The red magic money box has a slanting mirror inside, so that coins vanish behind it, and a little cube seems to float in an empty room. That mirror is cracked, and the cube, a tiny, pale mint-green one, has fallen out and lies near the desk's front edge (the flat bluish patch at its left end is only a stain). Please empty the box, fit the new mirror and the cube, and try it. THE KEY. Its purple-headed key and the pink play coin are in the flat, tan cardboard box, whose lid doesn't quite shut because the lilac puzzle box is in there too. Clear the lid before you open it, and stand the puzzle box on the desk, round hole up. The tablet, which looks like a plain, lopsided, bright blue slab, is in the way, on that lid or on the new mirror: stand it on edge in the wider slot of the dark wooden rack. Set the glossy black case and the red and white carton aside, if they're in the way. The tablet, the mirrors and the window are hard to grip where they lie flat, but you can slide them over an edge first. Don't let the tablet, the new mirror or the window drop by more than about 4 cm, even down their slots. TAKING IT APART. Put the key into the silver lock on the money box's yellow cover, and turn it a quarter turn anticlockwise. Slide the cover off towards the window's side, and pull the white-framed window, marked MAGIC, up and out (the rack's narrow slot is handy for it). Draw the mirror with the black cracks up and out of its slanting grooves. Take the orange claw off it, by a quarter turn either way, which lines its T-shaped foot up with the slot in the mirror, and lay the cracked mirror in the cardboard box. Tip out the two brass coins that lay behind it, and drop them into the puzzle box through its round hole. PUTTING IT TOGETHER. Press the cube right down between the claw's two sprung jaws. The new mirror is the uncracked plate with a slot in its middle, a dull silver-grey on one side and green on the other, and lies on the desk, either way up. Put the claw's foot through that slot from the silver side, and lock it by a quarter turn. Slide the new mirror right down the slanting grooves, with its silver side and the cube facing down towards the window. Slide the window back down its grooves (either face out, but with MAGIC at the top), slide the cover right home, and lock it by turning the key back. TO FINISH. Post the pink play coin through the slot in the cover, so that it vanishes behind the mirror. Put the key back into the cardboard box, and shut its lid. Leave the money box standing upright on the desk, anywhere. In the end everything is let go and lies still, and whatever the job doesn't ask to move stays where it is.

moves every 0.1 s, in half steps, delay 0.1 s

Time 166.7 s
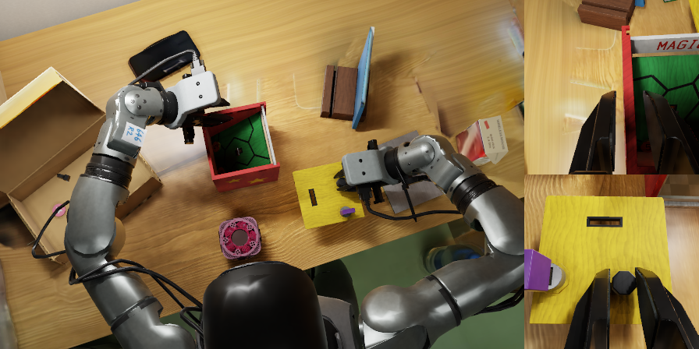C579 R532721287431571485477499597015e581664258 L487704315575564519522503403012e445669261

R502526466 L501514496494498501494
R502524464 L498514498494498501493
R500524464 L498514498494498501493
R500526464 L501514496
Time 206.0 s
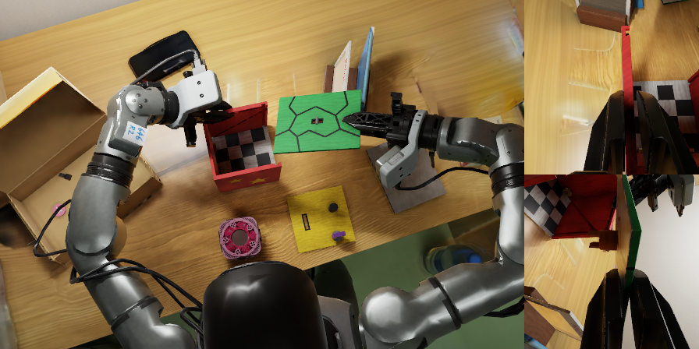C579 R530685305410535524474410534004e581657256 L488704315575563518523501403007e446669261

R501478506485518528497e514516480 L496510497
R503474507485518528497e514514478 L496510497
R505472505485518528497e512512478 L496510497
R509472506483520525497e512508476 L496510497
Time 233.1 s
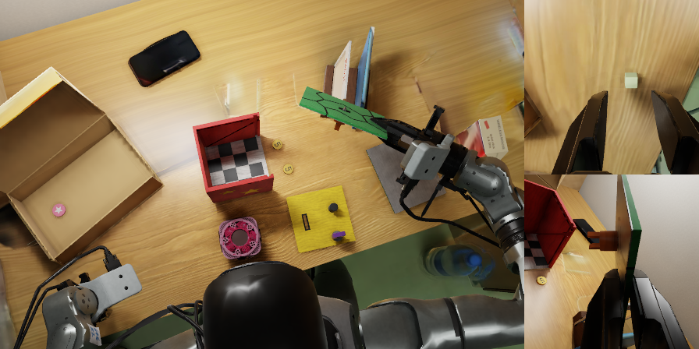C579 R539681304413515548531443576004e587660242 L432729236500600502547501412029e432669193

hold
hold
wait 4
L502504498
L502508498
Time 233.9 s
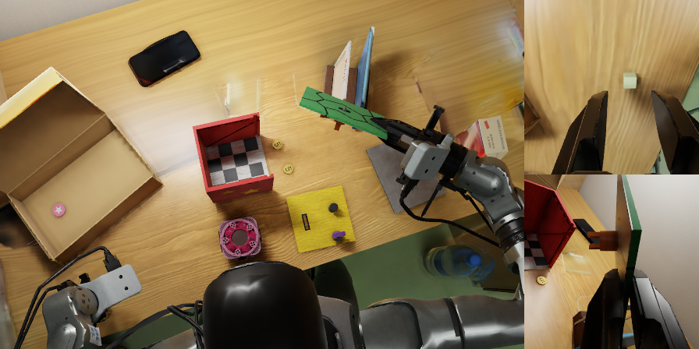C579 R539681304413515548531443576004e587660242 L432730236500600501547501412029e432669193

L502512498
L504512499
L502512500
L502512500
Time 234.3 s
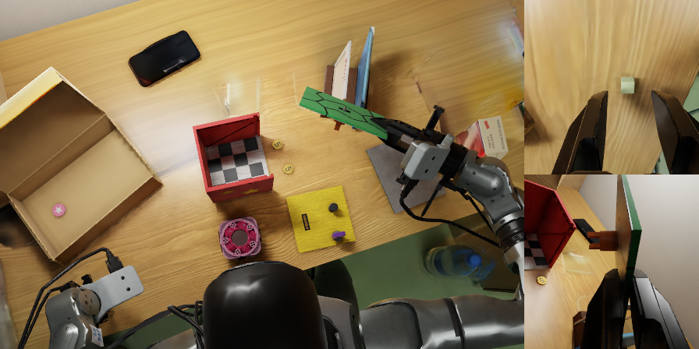C579 R539681304413515548531443576004e587660242 L432732235500600501547501412029e432669193

L502512500
L502512500
L502512500
L502512500
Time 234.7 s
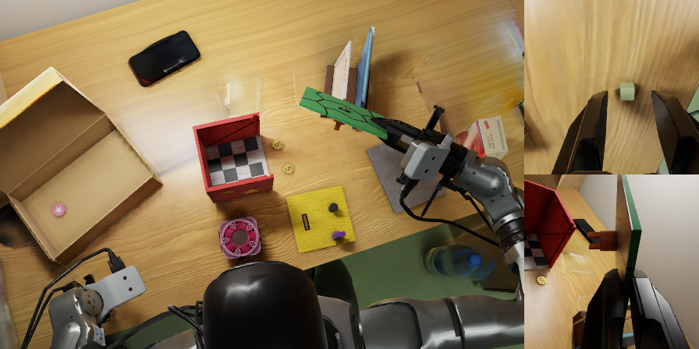C579 R539681304413515548531443576004e587660242 L433734235500600501547501412029e432669194

L502510500
L500510500
L500510500
L500510500
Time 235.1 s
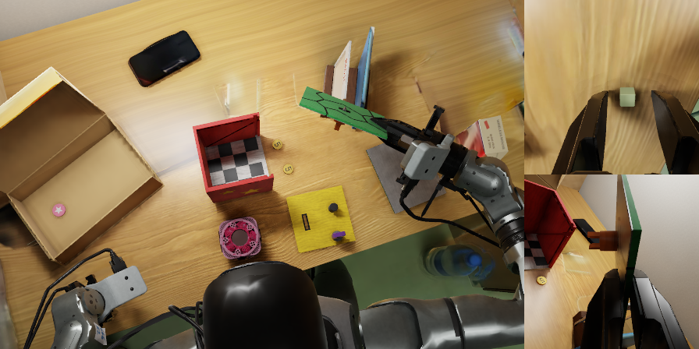C579 R539681304413515548531443576004e587660242 L433736235500600501548501412029e431670195

L502510500
L502510502
L500500500
L500500500
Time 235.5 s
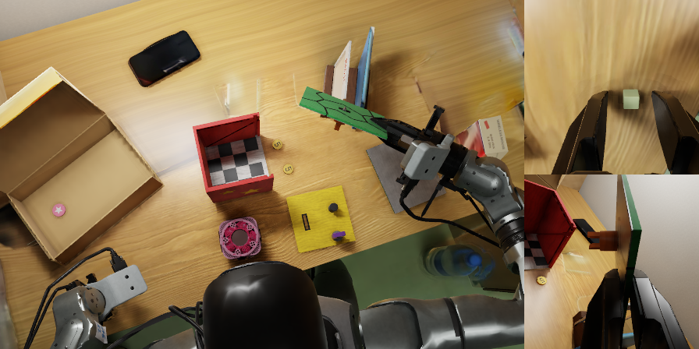C579 R539681304413515548531443576004e587660242 L432736236499600501547501412029e431670195

L500500500
L500498498
L500496498
L500496498
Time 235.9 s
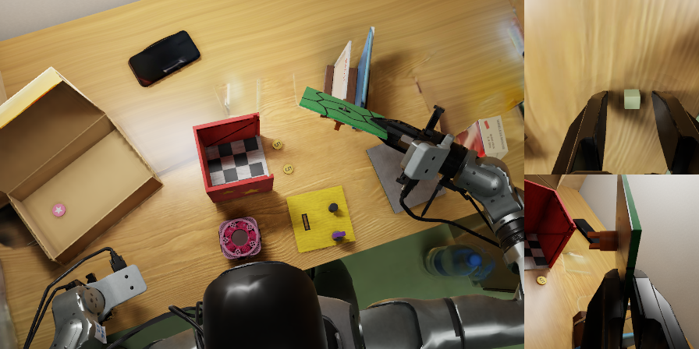C579 R539681304413515548531443576004e587660242 L432736236500600501547501412029e431670195

hold
hold
hold
L502496500
L502492500
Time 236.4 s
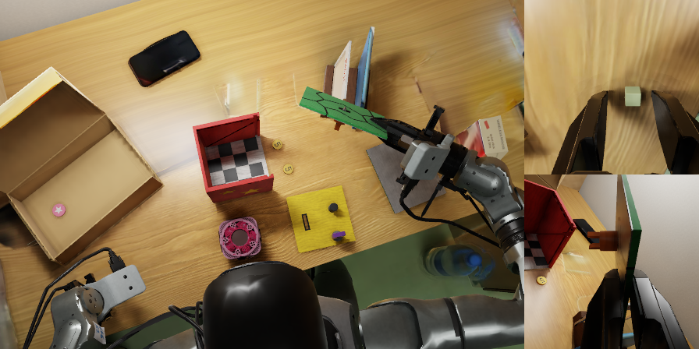C579 R539681304413515548531443576004e587660242 L432736236499600502547502412029e431670195

L502494500500500500470
L502496500500500500470
L502498500500500500484
L500500500500500500491
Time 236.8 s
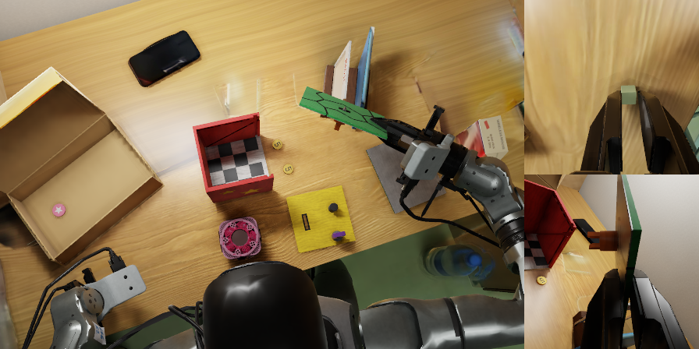C579 R539681304413515548531443576004e587660242 L432735236500600502547502412009e431670194

L500500500500500500491
L500500500500500500491
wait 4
R487498502497502504497 L500492500
R475498504495502507497 L500486498
R467498504494502511497 L500480500
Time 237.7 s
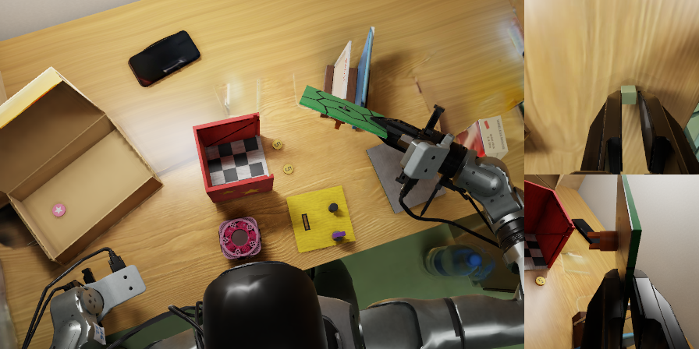C579 R538681304414514548533443576004e587660242 L432735236500600502547502412009e431669194

R467502504494502509497 L500478502
R467506504492500509497 L501478504
R467504504492500509497 L502478502
R467504504492502509497 L502480502
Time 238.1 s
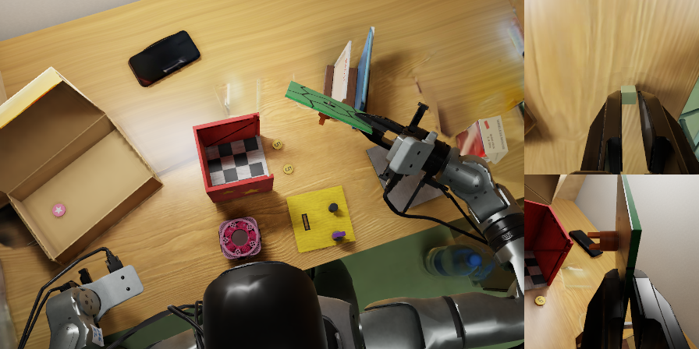C579 R533680306413509548537448577004e587663243 L432731236499600502547502412009e432669193

R467506502493502507497 L501482504
R465504502495500507497 L503484507
R465504502495500507497 L503486507
R465504502493502507497 L503486507503500496491
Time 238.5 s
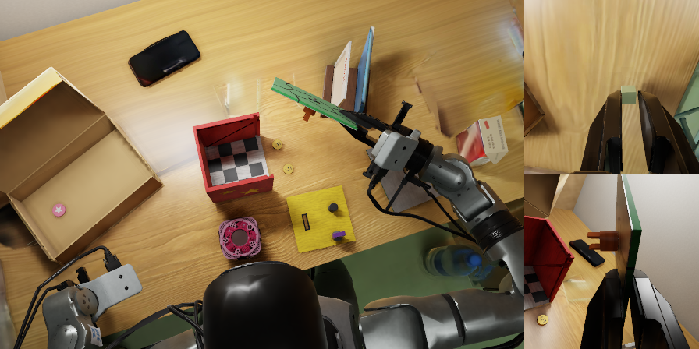C579 R527680307413506549541453578004e587667245 L432728236499600502547502412009e432668192

R465502502493502507497 L503486509
R465502502495500507497 L503484509
R467502502495500507497 L501486508502500498491
R465502500495500505497 L502486513505500497491
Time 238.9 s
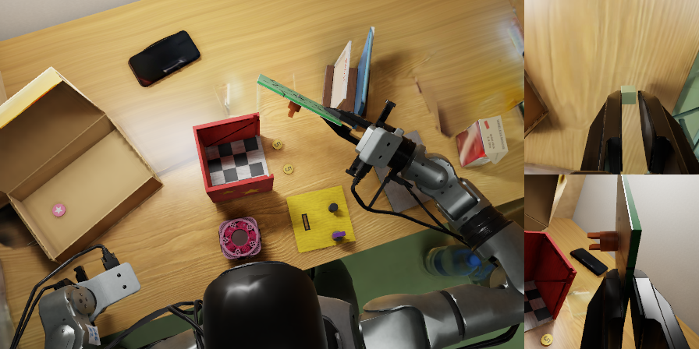C579 R521680308413503550544458579004e586670247 L432726237500600502547502412009e432668192

R465502500495502505497 L505486517507500495491
R464500500495502505497 L505486517507498493491e497490504
R464500500495500505497 L505486517507498493491e497486504
R464500500495500505497 L505484517507500493491
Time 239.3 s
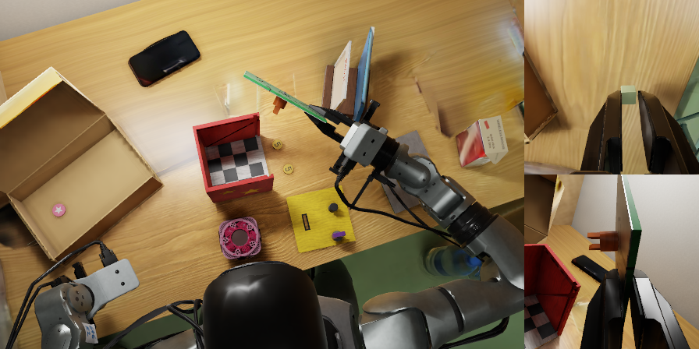C579 R515679308414501551547463580004e584674250 L433724239503600505547503412009e432668193

R464502500495500505497 L504484521509500495491
R466502498495502505497 L505486519507500495491
R464500498495500505497 L507486519509500494491
R464498496495500505497 L508486522510498492491
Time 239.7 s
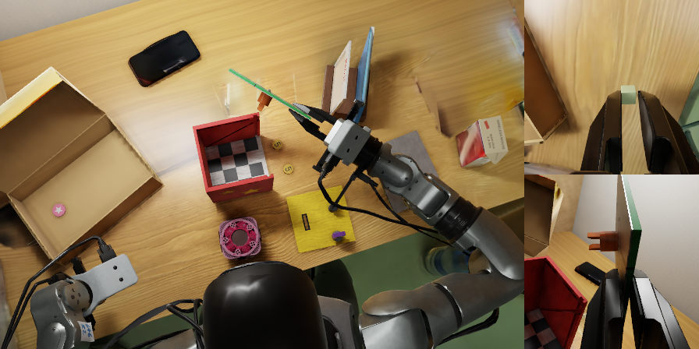C579 R510680309415499553550468581004e582677253 L434721242506599509547505412009e432667193

R462498497495500505497 L510486524512500492491
R462498497495502505497 L510486524512500492491
R462498497495502505497 L510486522512500492491e497492504
R462498495495500505497 L510486524510498490491e497490506
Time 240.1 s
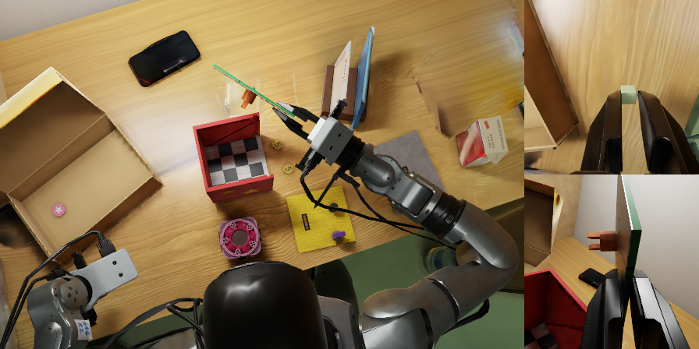C579 R503679310416498554553474581004e579681257 L436719245511598515547508412009e431668194

R464498496497500506497 L510486524512498492491
R464498496497500506497 L510484526512498492491
R464496496497502506497 L510486524512500492491
R464494496497502506497 L510488522512500492491
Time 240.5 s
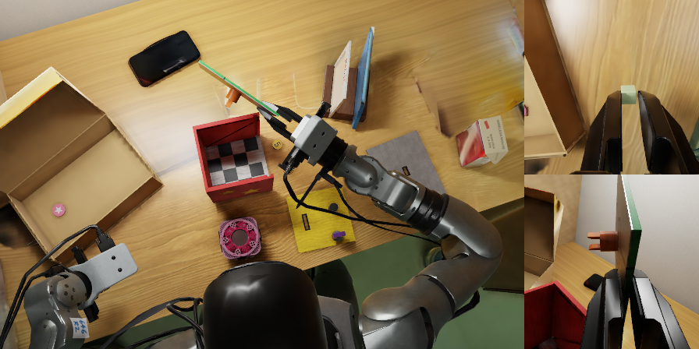C579 R497680310417496556555479581004e575684260 L438717249516597520548510413009e431668194

R463494493497500506497 L510488522514500492491
R463494493495500505497 L510488522514498490491
R462494495495500503497 L510488522512498490491
R464496496497502504497 L510488522512498492491
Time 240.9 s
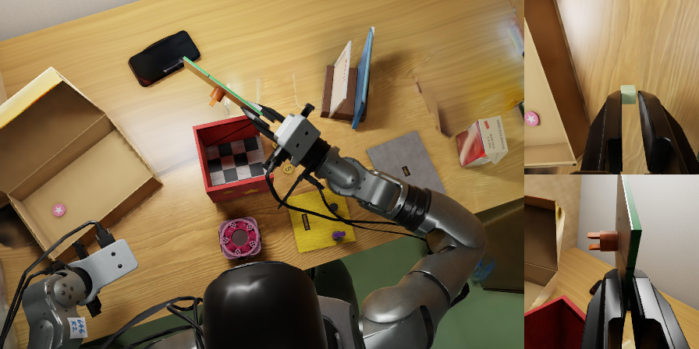C579 R492679310418496557557484581004e571686263 L439715252519595526549514414009e431669195

R476496496 L514488525512500490491
R489496496 L517486527514500488491
R494492497 L519486530517500487491
R495490495 L519484530517500485491
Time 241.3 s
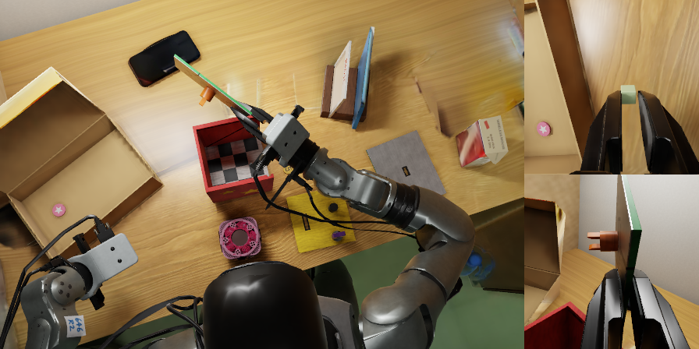C579 R489680310419496558558487580004e568687265 L442713256525591534550518415009e431670195

R495490495 L514488523512500488491
R493490495 L514488523512498488491
R493490495 L516486525515498486491
R495490495 L519482528519500485491
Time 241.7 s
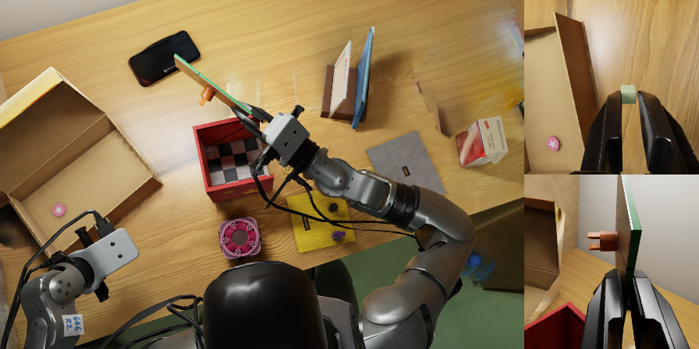C579 R489680310419496558558487580004e568687265 L444711260530587540551521417009e430671196

R495490493 L519482528519500485491
R493490493 L515488521512500488491e500496502
R493490493 L514488523512500488491e497494504
R495490493 L516484525515500486491
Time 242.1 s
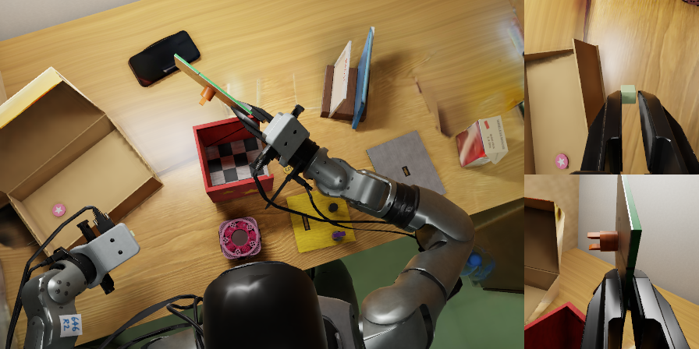C579 R489680310419496559558487580004e568687265 L447709264536580548553524419009e430673196

R493490493 L519478532519498485491
R493490493 L519480530519500485491
R493490493 L513486521512500488491
R493490493 L513486521512500488491
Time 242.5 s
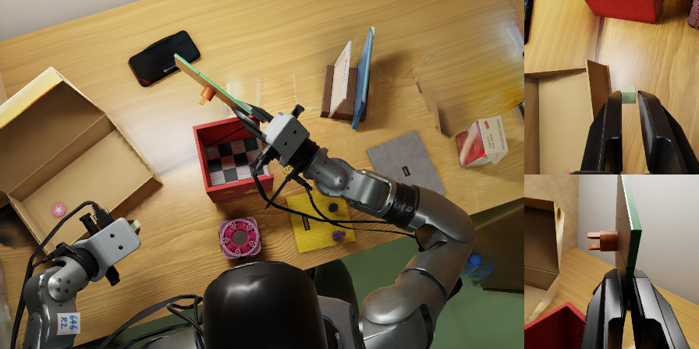C579 R489680310419496559558487580004e568687265 L450706268542572555555528421009e430673197

R493490493 L516482525515498486491
R495490493 L519478530517498485491
R496494497 L519480528517500485491
L513486521512500488491
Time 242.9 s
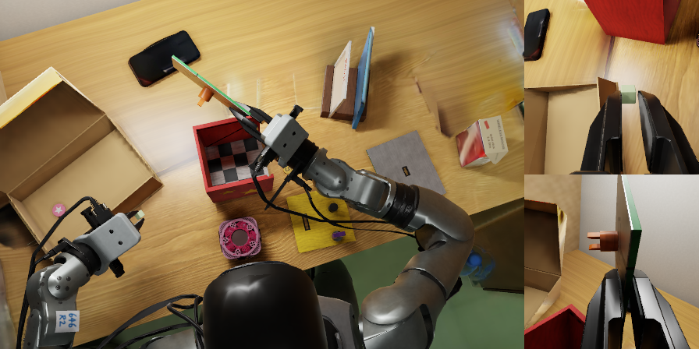C579 R488679310418495558558486580004e568687265 L452704272545566561558530424009e430674198

L513484521514500488491
L516482523515500486491
L519478528517500485491
L519478530517500485491
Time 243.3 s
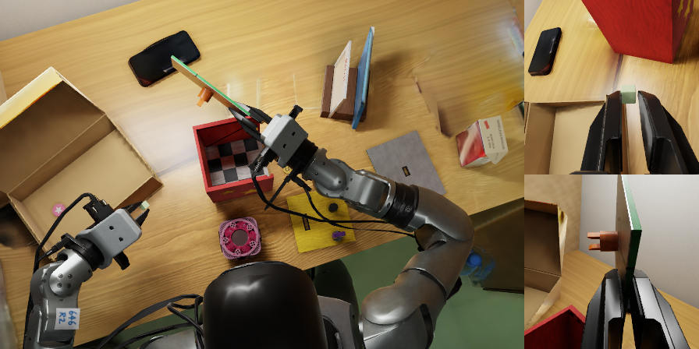C579 R488679310418495558558485580004e568687265 L454701276550556566561532427009e429676199

L515482521512500488491
L515482521512500488491
L516480523515500486491
L517476527517500485491
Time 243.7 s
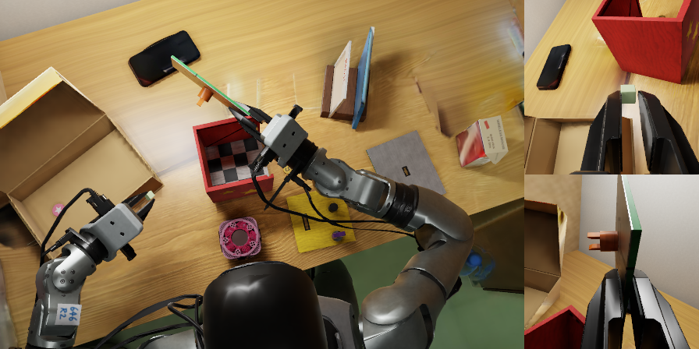C579 R488679310418495558558485580004e568687265 L457699280553548570563534430009e429678201

L517476527517500485491
L515482521512500488491
L515482521512500488491
L516478523513500486491
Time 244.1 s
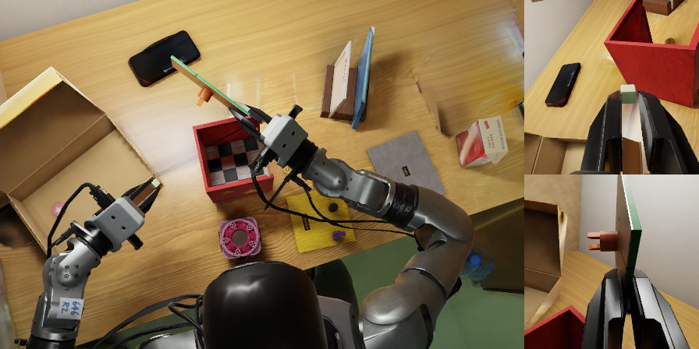C579 R488679310418495557558485580004e568687265 L459697283555539574566534433009e429679203

L518474526515500484491
L518476526515500484491
L515480521513500486491
L515480521513498486491
